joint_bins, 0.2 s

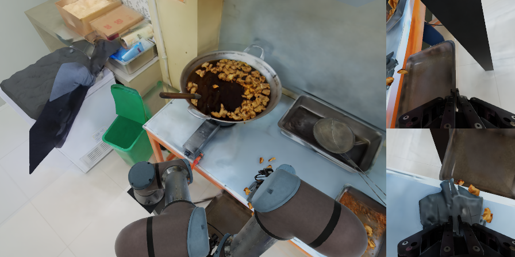R joints 92 -73 141 -157 -90 -12, 361 -162 43, -1 -1 -100, -25 97 -1, 13. L joints -41 -48 148 -182 -55 -217, 32 -92 -35, 52 -27 -81, -84 2 -54, 4. Camera -119 -67 1189, 42 34 -84, 63 -78 0

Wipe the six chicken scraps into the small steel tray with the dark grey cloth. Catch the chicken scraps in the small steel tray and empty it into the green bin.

131 124 136 124 128 131 0 128 128 128 128 128 128 1
